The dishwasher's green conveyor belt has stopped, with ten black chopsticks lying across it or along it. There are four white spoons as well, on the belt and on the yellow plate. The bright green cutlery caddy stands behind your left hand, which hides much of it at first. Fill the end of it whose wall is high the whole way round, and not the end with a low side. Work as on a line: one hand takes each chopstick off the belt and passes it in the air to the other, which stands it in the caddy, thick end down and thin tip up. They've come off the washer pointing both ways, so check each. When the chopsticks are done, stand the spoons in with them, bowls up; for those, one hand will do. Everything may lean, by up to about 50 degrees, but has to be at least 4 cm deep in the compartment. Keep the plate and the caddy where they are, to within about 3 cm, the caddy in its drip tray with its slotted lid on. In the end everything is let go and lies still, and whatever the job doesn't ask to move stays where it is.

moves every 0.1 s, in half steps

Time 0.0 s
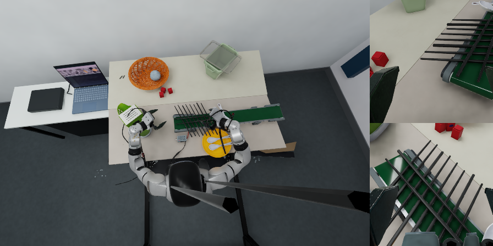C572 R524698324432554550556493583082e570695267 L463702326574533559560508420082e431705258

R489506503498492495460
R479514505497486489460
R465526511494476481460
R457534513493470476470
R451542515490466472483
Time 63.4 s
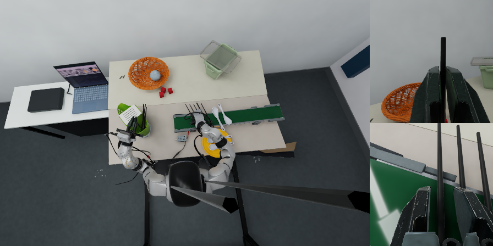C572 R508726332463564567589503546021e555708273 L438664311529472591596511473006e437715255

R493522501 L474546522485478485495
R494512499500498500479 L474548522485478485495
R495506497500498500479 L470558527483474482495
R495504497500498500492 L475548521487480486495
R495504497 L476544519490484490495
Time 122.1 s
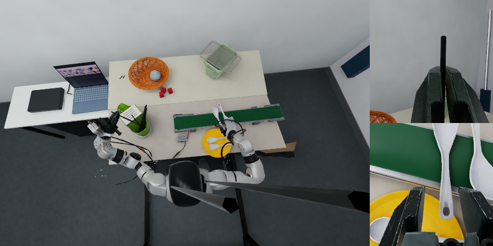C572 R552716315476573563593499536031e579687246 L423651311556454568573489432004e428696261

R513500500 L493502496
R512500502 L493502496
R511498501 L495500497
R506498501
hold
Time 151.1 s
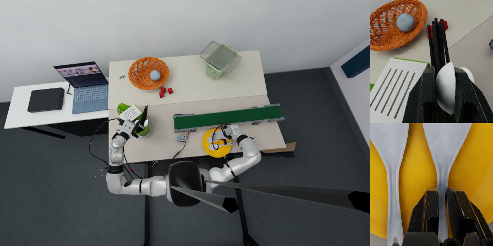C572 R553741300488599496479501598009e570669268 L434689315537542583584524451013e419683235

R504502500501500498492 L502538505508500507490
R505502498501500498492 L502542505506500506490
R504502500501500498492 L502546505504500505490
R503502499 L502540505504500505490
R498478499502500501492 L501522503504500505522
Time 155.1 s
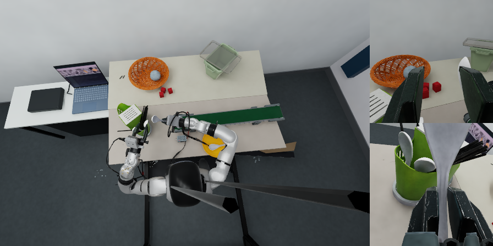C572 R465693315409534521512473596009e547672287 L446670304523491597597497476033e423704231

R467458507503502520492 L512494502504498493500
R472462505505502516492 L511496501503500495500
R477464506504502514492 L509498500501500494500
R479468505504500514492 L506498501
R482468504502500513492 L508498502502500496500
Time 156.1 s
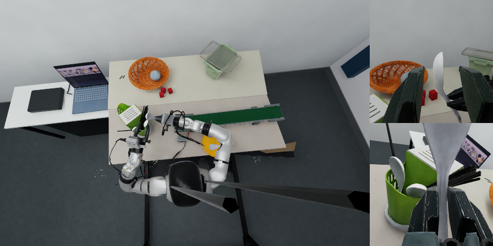C572 R456688317406524524517474595009e541675289 L448667304521485597597492478033e423704233

R495476497503498506492 L504502502
R495476497503498506492 L504502502
R496478495503498506492
R496482495502498505492
R497486496
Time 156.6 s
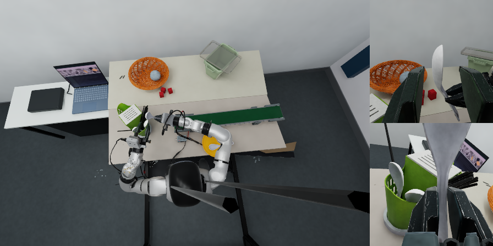C572 R456686317405521524518473595009e541675289 L449668304521486597597491478033e423704233

R498492499
R498496499
hold
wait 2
L499504518497500496500
L502510535494498494500
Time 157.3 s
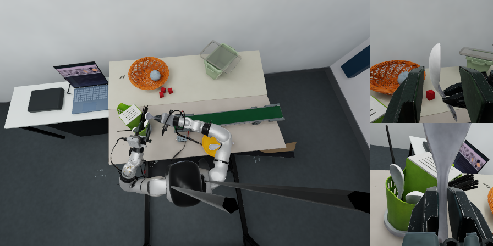C572 R456686316405521523517473595009e541674289 L450668305522486596597490476033e423704235

L501508548496498495494
L501506553496498498494
L503502554
L504502552
L500504534497496501472
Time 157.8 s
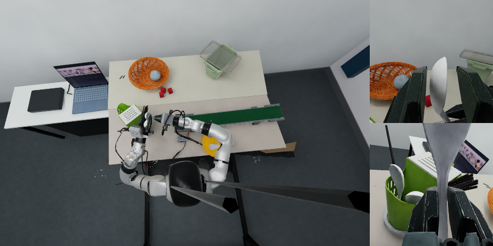C572 R456686316405521523517473595009e540674289 L451667315522486597596488476028e423701243

L496506516497496501472
L500504504499500502486
L502502501499500502488
L502502501499500502488
L500502500500500500488
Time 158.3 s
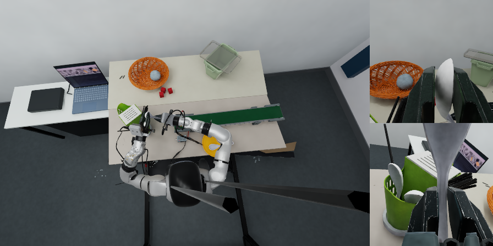C572 R456686317405521524518473595009e541674289 L450668317520487597597488479013e423701244

R501498498502500501522
R502498496502500501522
R516496495500500500516 L498498499
R531496497 L496496498500500500490
R555504491499500490500 L489492494501498503490
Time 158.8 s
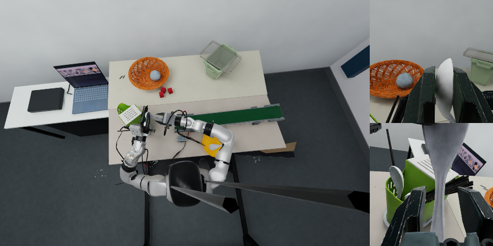C572 R459683316405519524518472594029e544673288 L450668317520488597597488479012e423701244

R569518482496500482500 L483490493499496506490
R555524482493498483500 L485492494
R552534480491498479500 L483490493498496504490
R561542480491498475500 L480490491498496504490
R575550484489498469500 L478488490497496505490
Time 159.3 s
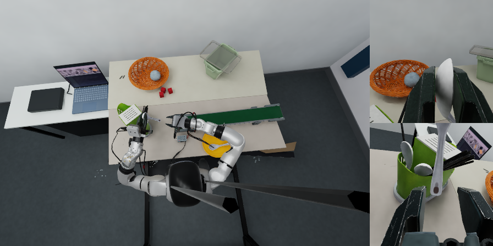C572 R473687312408533522512471595029e555670283 L447667316518490598598493481012e422698242

R575554479490496467500 L478488490497496505490
R575554479491496466500 L476488489497496505490
R575552479491498466500 L476488489498496504490
R577554480491498466500 L475488491500496504490e497494496
R579554479491498466500 L475486491499496506490
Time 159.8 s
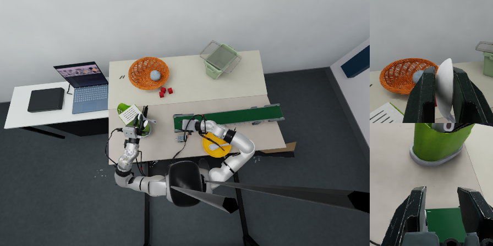C572 R489694307417553517503474597029e564667275 L443665314516493598599497483012e420696239

R579554479491498466500 L475488491499494506490
R579556479491498466500 L473486490499492506490
R579554479491498466500 L475488491497494505490
R581554480489500465500 L476486489497494505490
R583556481489500465500 L478490490497496505490
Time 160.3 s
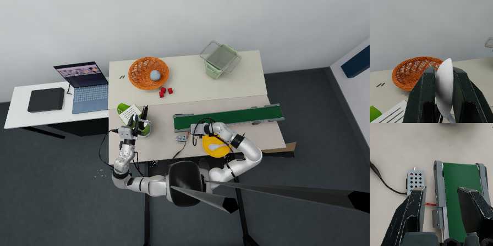C572 R505702303431571512494477597029e570665267 L438663312512496599599502488012e420693238

R584554479489500465500 L479492489497496505490
R584554479489500467500 L479492489499494506490
R587556479489500467500 L479494489499494506490
R587554479489500467500 L481496490499494506490
R586552476490500467500 L482498490498494508490
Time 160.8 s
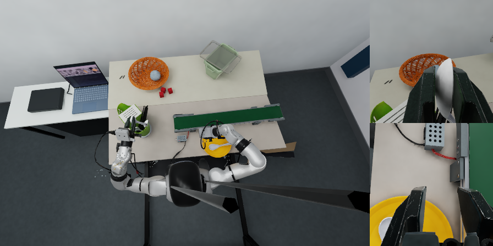C572 R521710299448585508487483598029e573665260 L435663310510498599599506490012e419692236

R584552475490500467500 L483498489498494508490e501502503
R586552476489500467500 L483500489498494508490e501504503
R584552475489500467500 L483500489498494508490
R588550475489502467500 L483502489498492508490
R588550475490502467500 L485502490499494506490
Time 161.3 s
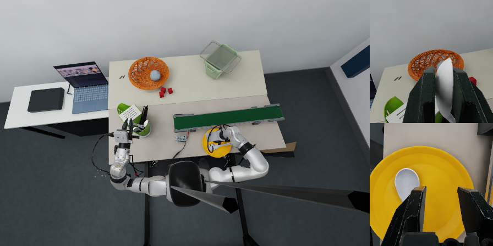C572 R537718295468595504481489598029e574665255 L432663307506501600599511493012e419693236

R583546477489502469500 L486500488499494506490
R561536480492502477500 L489500492498496504490
R553532481493502480500 L489500494498496504490
R551530482492504482500 L491500495
R549530481491504484500 L491500495500496504490
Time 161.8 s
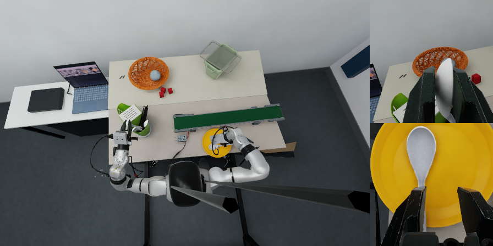C572 R548724293483598502478494597029e575665253 L430663306504502600599514495012e419693235

R544526483492506485500 L491500495
R539522482491506486500 L493500496498496504490
R534520484492506489500 L492500498
R532520483491506491500 L494500499
R532520483491506491500 L495500497
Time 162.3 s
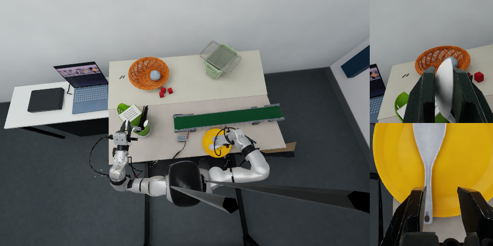C572 R552726292489599501477496597029e575665253 L429663305504503600599516496012e419693235

R532520483492506489500 L495500497
R529520484494506490500 L495500497499498502490
R524516486493506492500 L496502500
R519514485493506496500 L496500500
R515512485493506496500 L496500500
